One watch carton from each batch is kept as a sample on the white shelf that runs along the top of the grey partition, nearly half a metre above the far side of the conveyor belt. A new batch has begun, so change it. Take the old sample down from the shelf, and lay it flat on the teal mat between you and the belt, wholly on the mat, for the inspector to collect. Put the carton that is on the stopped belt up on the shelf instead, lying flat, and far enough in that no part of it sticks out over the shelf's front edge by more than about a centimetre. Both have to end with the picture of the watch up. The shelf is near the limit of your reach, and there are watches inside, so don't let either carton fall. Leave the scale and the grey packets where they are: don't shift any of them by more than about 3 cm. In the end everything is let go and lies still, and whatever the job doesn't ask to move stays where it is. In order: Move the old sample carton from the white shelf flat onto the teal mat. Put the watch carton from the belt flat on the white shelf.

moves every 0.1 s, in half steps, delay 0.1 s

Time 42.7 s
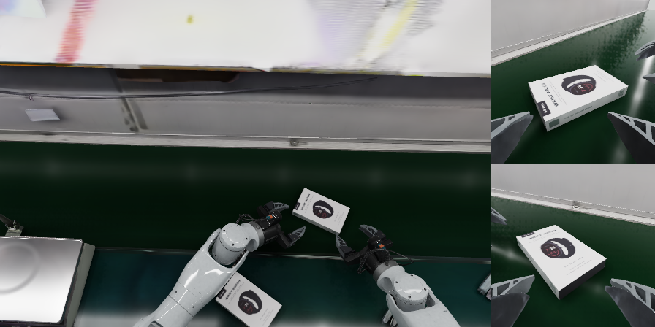C558 R579764354467541585593500536078e607697231 L541764367578541548553500415079e442736272

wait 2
R492502503500506500500 L497502510500508500500
R482504505500514500500 L497504521500516500500
R465508507502520501500 L491508536500520500500
R457514510501524503500 L492514543500524500500
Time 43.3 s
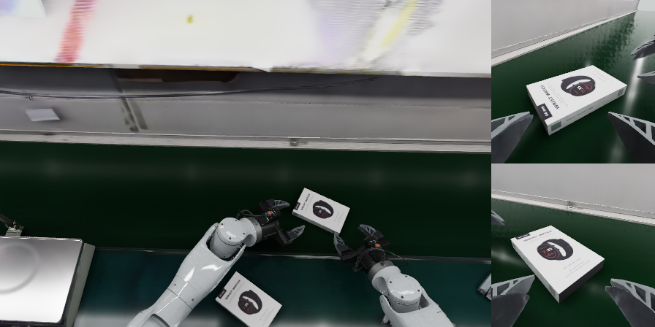C558 R577765355476541588596499527078e605701231 L541764370583540540544500410079e443732278

R462528519500514504500 L504530538499516502500
R477536529501506503500 L515540528499506502500
R497538534 L527546513
R499534533 L523542516
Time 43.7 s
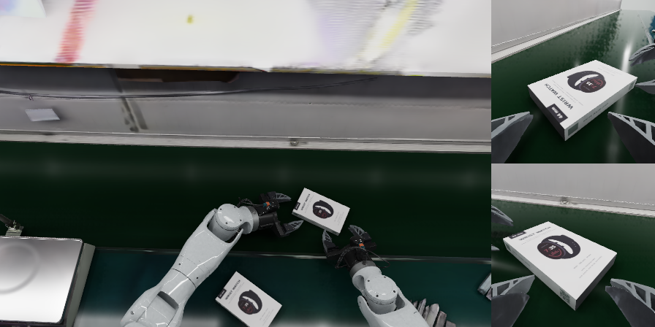C558 R572772360482541590598500519078e600710232 L543771376585540534537500407079e448726287

R500522531 L523526516
R498512530 L522516515
R490504524 L522506506
R484502519 L521504497
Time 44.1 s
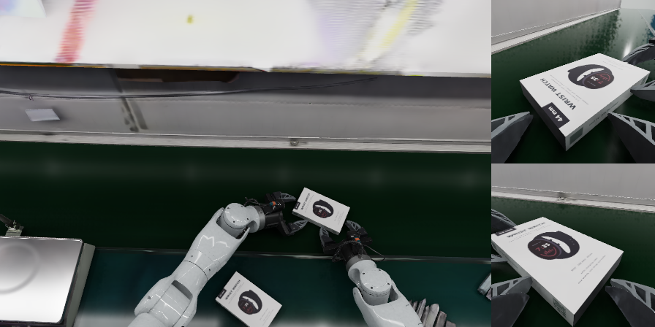C558 R572775365482541590598500519078e597715236 L548775378585540534537500407079e455721291

R480500514500500500494 L522502491500500500494
R478500514500498500494 L522500486500502500494
R479500507499498502494 L522500482498504499495
R480498504501498503504e489512499 L524500478498506499500
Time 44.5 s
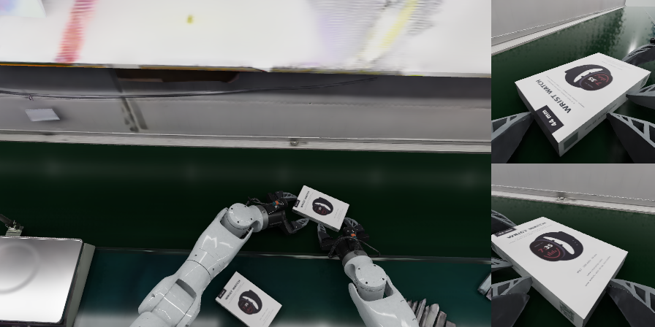C558 R571776368484541590598499518078e595717238 L549775380584541537540501408076e456720292

R481494502e490510497 L525496477498506499500
R482492500 L524492474497506496500
R480476499 L524476474497506496506
R480460499 L524460474497508496500
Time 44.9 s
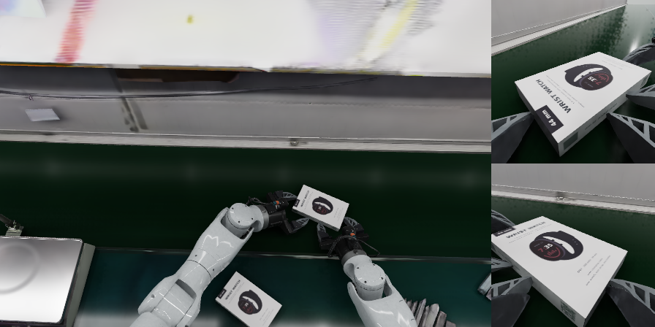C558 R571775368485542590598499517077e595718238 L549775380583542537540501408076e456721291

R482454505 L527454477500508496500
R482460505503494504500 L524460478500508496500
R481474502 L525476477498508495500
R479482501 L525486477498508495500
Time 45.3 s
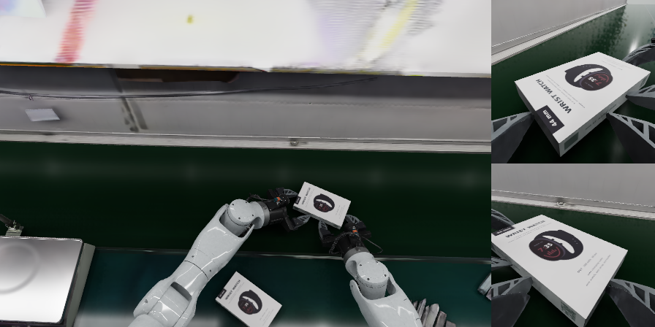C558 R571770368484542589598499518077e597716237 L549769380583542537540502408075e453722290

R479488501 L523492476498506495500
R479488503 L524492478498506495500
R479488503 L524492478498506495500
R479488503 L524492478497506496500
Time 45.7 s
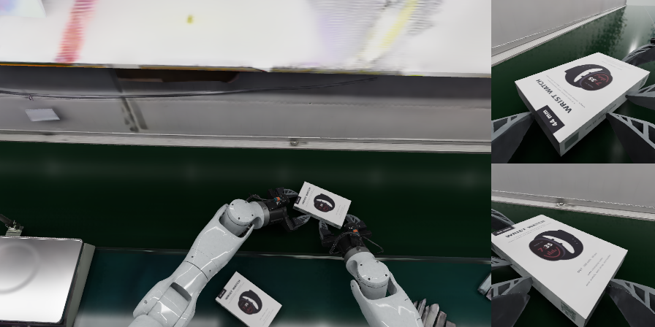C558 R571770368484542589598499518077e597715237 L549769380583542537540502408075e453723290

R479488503 L524490478497506496500
R479486503 L524490478500506496500
R479486503 L524490478500508496500
R479486503 L524490478498508495500
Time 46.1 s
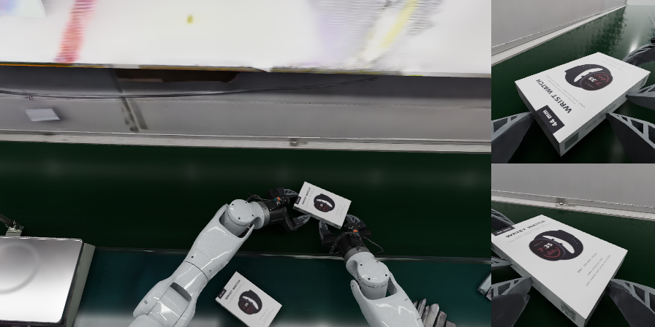C558 R571770368484542589598499518077e597715237 L549769380583542537540502408075e453723290

R479488503 L524490478497508496500
R479488503 L524490478497506496500
R479488503 L524490478497506496500
R479488503 L524490478500506496500
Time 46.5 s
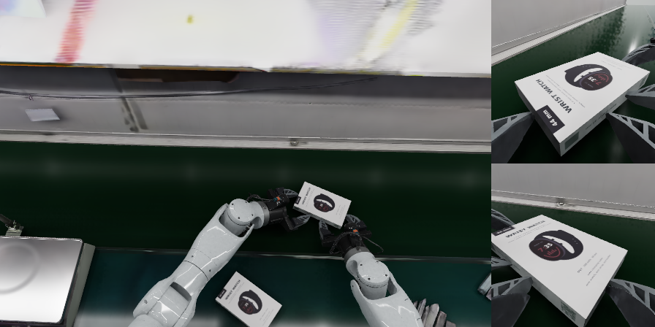C558 R571770368484542589598499518077e597715237 L549769380583542536540501408075e453722290

R479488503 L524490478500506496500
R479488503 L524490478500506496500
R479488503 L524490478498508495500
R479488503 L524490478498508495500
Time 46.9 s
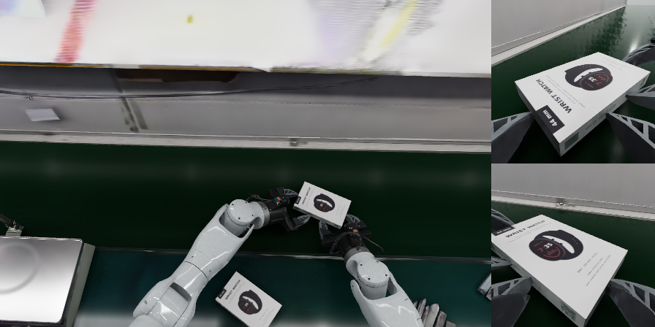C558 R571770368484542589598499518077e597715237 L549769380583542537540502408075e453723290

R479488503 L524490478497506496500
R479488503 L524490478497506496500
R479488503 L524490478500506496500
R479488503 L524492478500506496500
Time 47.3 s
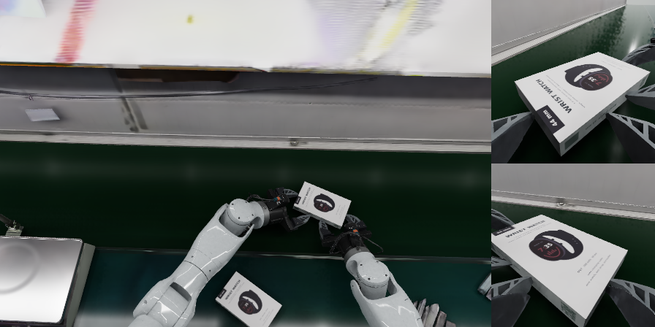C558 R571770367484542589598499518077e597715237 L549769380583542537540502408075e453722290

R479488503 L524492478498506495500
R479488503 L524490478498508495500
R479488503 L524490478497508496500
R479488503 L524492478497506496500
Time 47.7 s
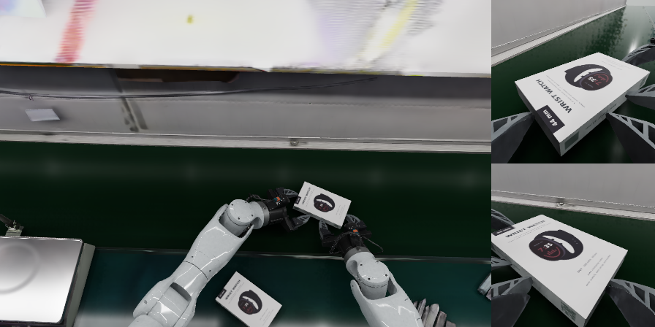C558 R571770367484542589598499518077e597715237 L549769380583542536539502408075e453723290

R479488503 L524490478498506495500
R479488503 L524490478500506496500
R479488503 L524490478500506496500
R479488503 L524490478497506496500
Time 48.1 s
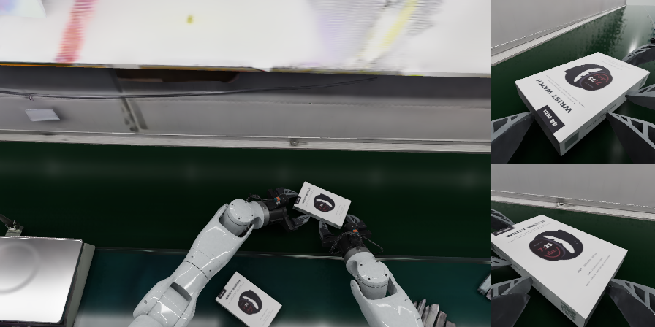C558 R571770367484542589598499518077e597715237 L549769380583542537540502408075e453723290

R479488503 L524492478497506496500
R479486503 L524490478498508495500
R479486503 L524490478500508496500
R479486503 L524490478497506496500
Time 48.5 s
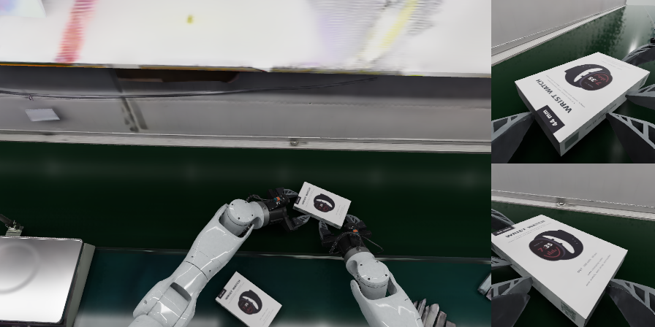C558 R571770367484542589598499518077e597715237 L549769379583542537540502408075e453723290

R479486503 L524490478497506496500
R480486504 L524490478500506496500
R480486504 L524490478500506496500
R479488503 L524492478498506495500
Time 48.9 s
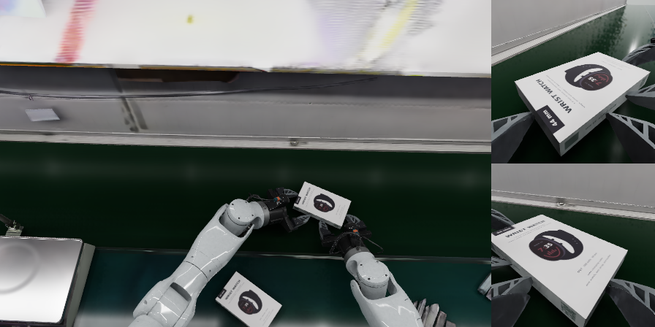C558 R571770367484542589598499518077e597715237 L549769380583542537540502408075e453723290

R479488503 L524492478498508495500
R479488503 L524492478498508495500
R479488503 L524490478497506496500
R479488503 L524490478497506496500
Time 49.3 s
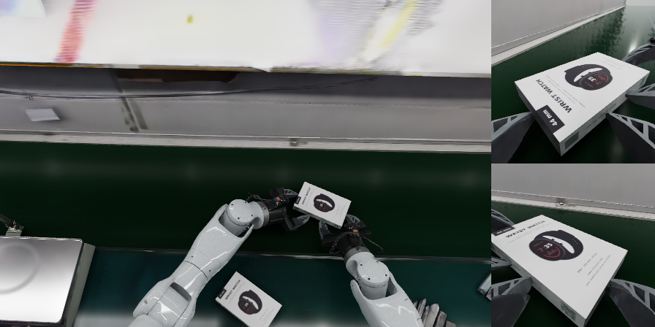C558 R571770367484542589598499518077e597715237 L549769380583542536540502408075e453722290

R479486503 L524490478500506496500
R479488503 L524490478500506496500
R479488503 L524490478498506495500
R479488503 L524490478497508496500
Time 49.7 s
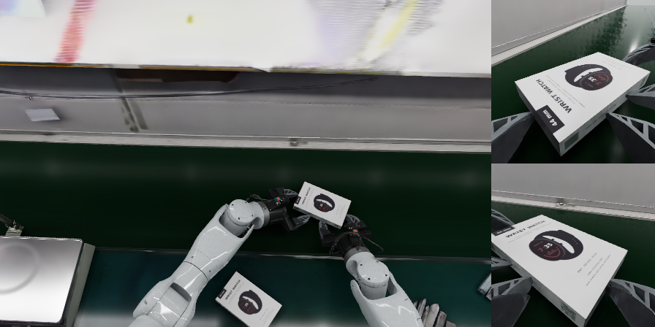C558 R571770367484542589598499518077e597715237 L549769380583542537540502408075e453723290

R479488503 L524490478497508496500
R479488503 L524490478498506495500
R479488503 L524490478498506495500
R474482503504496502500 L520484478498506495500
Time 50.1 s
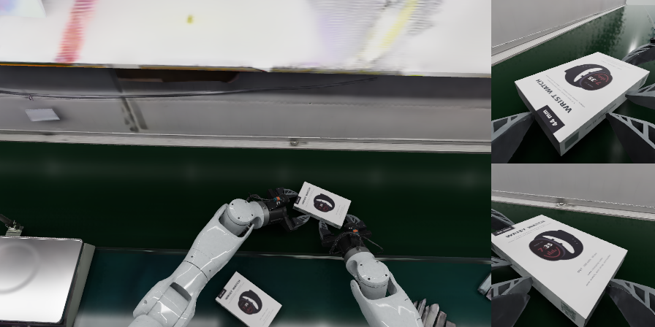C558 R571770367484542589598499518077e597715237 L549769380583542537540502408075e453723290

R469474505504494502500 L512478479500504496500
R454460507503490504500 L499464479499502493500
R445448508503488504500 L489452481499500493500
R430426515505486504500 L472432484502498492500
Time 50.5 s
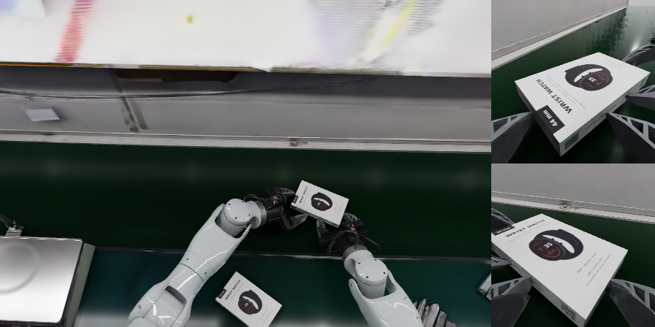C558 R567765368482543589598498520077e597714238 L544764380582542539542501409075e448726287

R419414516505484504500 L461418483503496490500
R410402516505482504500 L452406485503494488500
R403398515505482504500 L447402485503492488500
R401394516505482504500e485516535 L444398486503492488500
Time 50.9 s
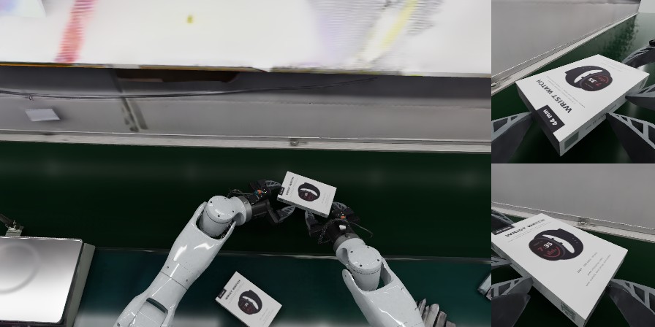C558 R554750371475543587596498528077e597714242 L530749381580538547550502413075e438730282

R399394515505480504500e480520541 L444400486503492488500
R401392516505480504500 L446398487503494488500
R399392515504480506500 L446398487503494490500
R403388512505482507500 L451394487503494490500
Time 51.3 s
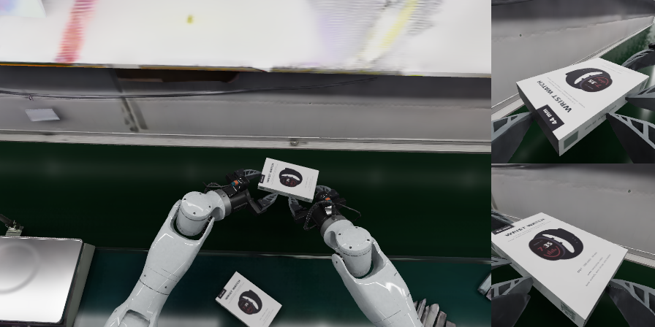C558 R539732375467543584593498537076e594716251 L515731382576534555558501419075e430731279

R410384511506482505500 L456390485504494491500
R418380509506482505500 L465386485504496493500
R426376506507482508500 L473382487503498495500
R433366505509484509500 L482372487503498495500
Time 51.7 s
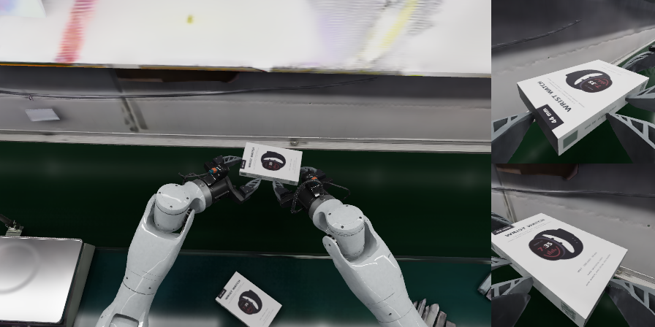C558 R528714377461542582590498544076e591715262 L504713382572532562565501424075e427730280

R438362503507484508500e490462571 L489368486503498495500
R443358503510484507500e493450572 L494364486503500495500
R446364500509484504500 L496366485503502495500
R443370499505482507500 L491370482500500500500e375364563
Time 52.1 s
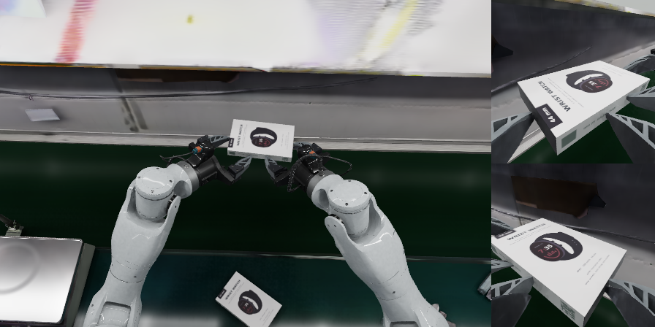C558 R521686380455537581587499549075e589706277 L496687384568528567570500429075e419718289

R441368498507482508500 L489360481499500502500e398354557
R444370497506482505500 L491354482501500503500e424354550
R444378497505484504500e502400546 L492356485502500501500e450364538
R451394509505486503500 L501380498504502500500
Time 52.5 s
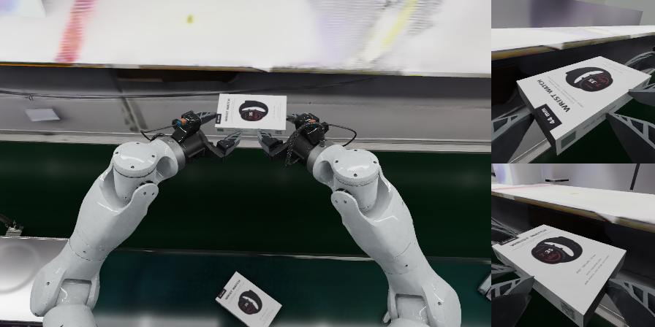C558 R515664382449533579584500554075e588693287 L490665384564530571574500433075e404698297

R456410521505486503500 L506410510502502501500
R461436539503488504500 L512440530e506426521
R464452551503488504500e477434529 L516456544498506499500
R468478569501490503500e476436526 L519484565498506499500
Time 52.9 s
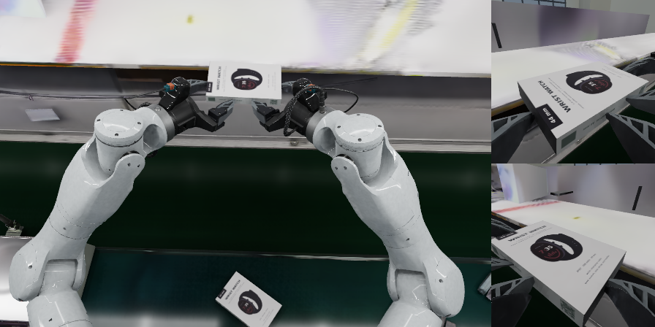C558 R511648392445529578581500558075e584678295 L486647393561529574577501436075e404679303

R477492582500492500500 L529498577499508497500
R479506588497494501500 L530514584496508498500e536448522
R478510590499494502500 L531514587496506498500e547444523
R476510580499494502500 L528516579
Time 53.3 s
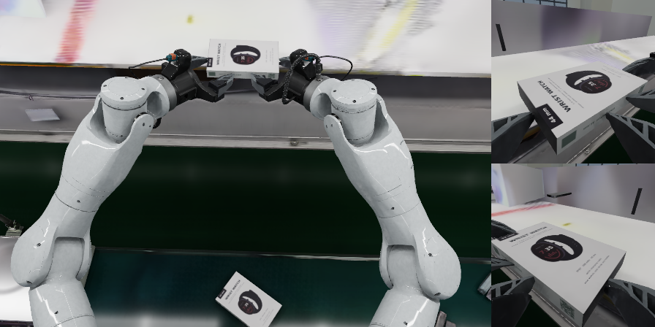C558 R512648409444530578581499558074e578669299 L486647410562529573576500435075e409671306

R476512571499494502500 L529516568500506500500
R475512555499494502500 L526518551500506500500
R476516540499494502500 L527520536498506499500
R474516521500494500500 L527520518498508499500
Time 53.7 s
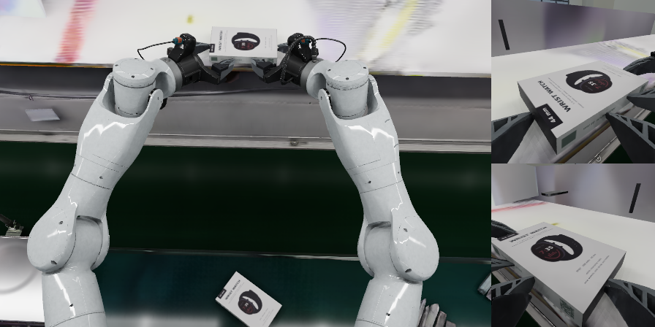C558 R512653426444530577581500559074e567663304 L487652427561529573577501436074e419664310

R474518507500494500500 L527520504499508497500
R474514498502492501500 L527516495499506497500
R475514492501494503500 L528516489499506497500
R476510490499494502500 L529510485501508498500
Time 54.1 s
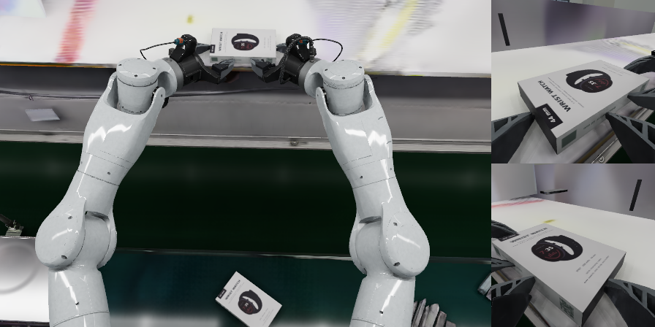C558 R512656428444530577581499559074e564662306 L486655429561529574577501436074e421664311

R476506490499494502500 L529508485499508497500
R476506490499492502500 L529506485498508499500
R476506490499494502500 L529506485498508499500
R476506490499494502500 L529506485498508499500
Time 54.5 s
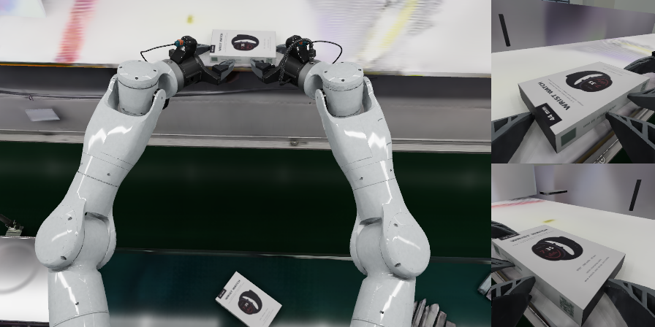C558 R512656428444529578581499559074e565663305 L486656429561528574577501436074e421665311

R476504490497494501500 L529506485498508499500
R476504490497492501500 L529506485498508499500
R476504490497494501500 L529506485498508499500
R476506490 L529506485498508499500
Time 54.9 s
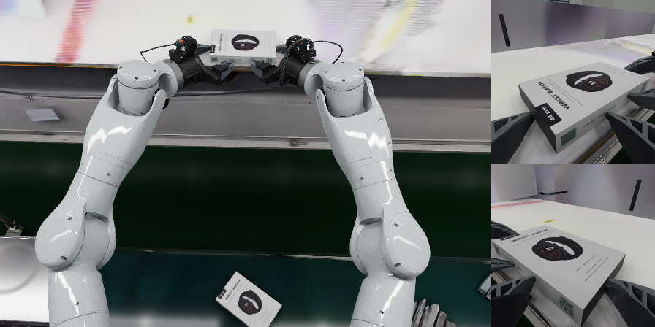C558 R512656428444529578581500559074e565663305 L486656429561528574577501436074e421665311

R476506490500494500500 L529506485498508499500
R476504490499492502500 L529506485498508499500
R476504490499492502500 L529506485498508499500
R476504490497494501500 L529506485498508499500
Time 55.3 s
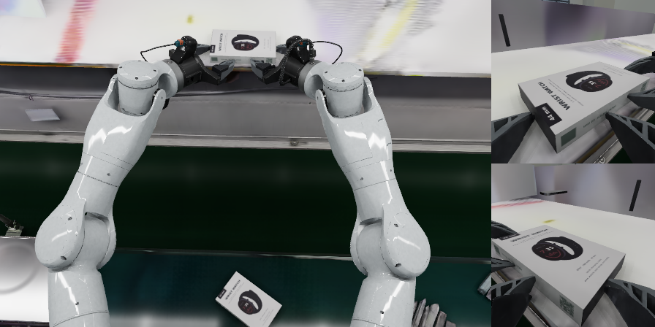C558 R512656428444529577581500559074e565663305 L486656429561528574577501436074e421665311

R476504490 L529506485498508499500
R476504490498494499500 L529506485498508499500
R476504490500494500500 L529506485498508499500
R476504490500494500500 L529506485498508499500
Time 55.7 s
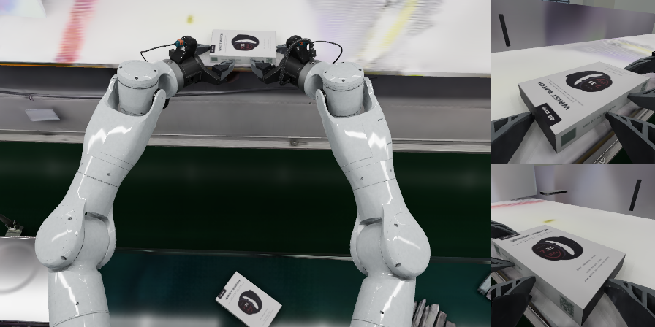C558 R512656428444529578581499559074e565663305 L486656429561528574577501436074e421665311

R476504490499494502500 L529506485498508499500
R476504490497494501500 L529506485498508499500
R476504490497494501500 L529506485498508499500
R480504490499494502514 L525506486498508499514
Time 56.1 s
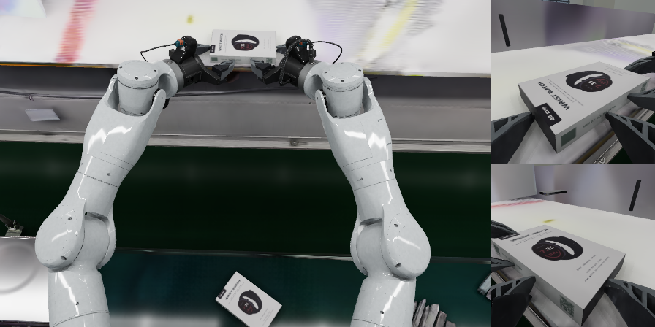C558 R512656428444529578581499558074e565663305 L486656429561528574577501436074e421665311

R485504490499494502500 L520504486498508499500
R495502491497494501500 L511504487498506499500
R506502492 L499502488
R517498488 L490500484
